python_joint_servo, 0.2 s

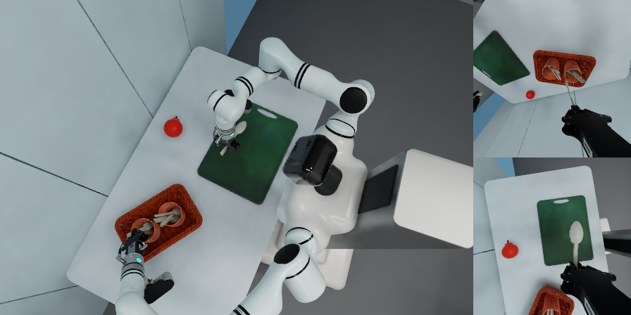R joints 79 89 -121 -84 -100 -103 -7, 308 -74 262, 0 0 -100, -98 20 0, 9. L joints -37 -39 142 70 27 45 54, 456 321 308, 48 -44 -76, 49 85 -18, 1. Camera 138 242 1312, 11 -26 -96, -92 -39 0
right.servo_j([1.375, 1.562, -2.113, -1.471, -1.751, -1.791, -0.126])
right.gripper.move(0.009)
left.servo_j([-0.645, -0.682, 2.476, 1.222, 0.467, 0.783, 0.946])
left.gripper.move(0.001)

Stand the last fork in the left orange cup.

right.gripper.move(0.000)
left.servo_j([-0.683, -0.673, 2.524, 1.195, 0.439, 0.782, 0.984])
left.gripper.move(0.000)
